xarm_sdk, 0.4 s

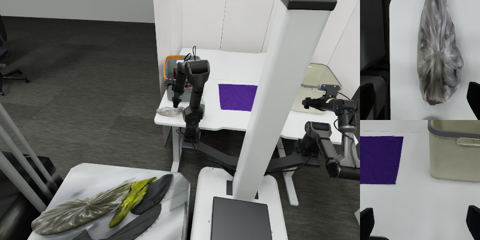R 102 -293 441, 84 7 -53, 8 -100 0, 100. L 178 425 318, -2 18 -98, 100 2 -2, 99. Camera -863 230 1077, 75 13 -65, 16 -99 0
right.set_servo_cartesian([101.9, -293.5, 441.4, -179.5, -57.9, 4.4])
right.set_gripper_position(850)
left.set_servo_cartesian([178.3, 425.2, 318.4, -178.9, -10.1, 91.2])
left.set_gripper_position(844)

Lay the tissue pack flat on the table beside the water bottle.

right.set_servo_cartesian([102.0, -293.5, 441.5, -179.5, -57.9, 4.4])
left.set_servo_cartesian([178.3, 424.1, 323.1, -178.8, -9.6, 91.6])
left.set_gripper_position(846)
